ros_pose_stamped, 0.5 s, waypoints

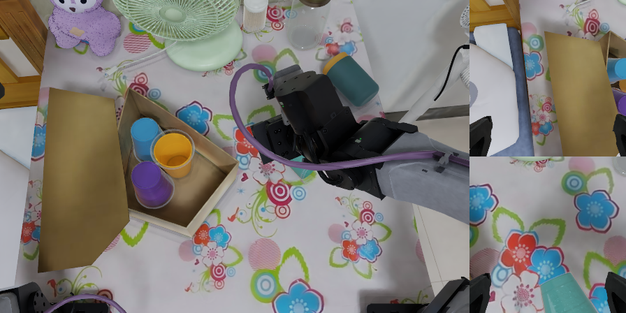R 323 -79 133, 64 23 -74, 39 -92 6, 86. L 269 352 308, 45 0 -89, 1 -100 1, 90. Camera 2 6 712, 40 0 -92, 0 -100 0
right_pose: {position: {x: 0.3235, y: -0.0791, z: 0.1326}, orientation: {x: -0.911, y: -0.199, z: -0.359, w: 0.045}}
right_gripper: {position: 0.0855}
left_pose: {position: {x: 0.2693, y: 0.3516, z: 0.3076}, orientation: {x: 0.973, y: 0.005, z: 0.231, w: 0.002}}
left_gripper: {position: 0.0896}

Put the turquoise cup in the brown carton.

right_pose: {position: {x: 0.2583, y: -0.1695, z: 0.1175}, orientation: {x: -0.840, y: -0.351, z: -0.381, w: 0.164}}
right_gripper: {position: 0.0863}
left_pose: {position: {x: 0.2693, y: 0.3516, z: 0.3077}, orientation: {x: 0.973, y: 0.005, z: 0.231, w: 0.003}}
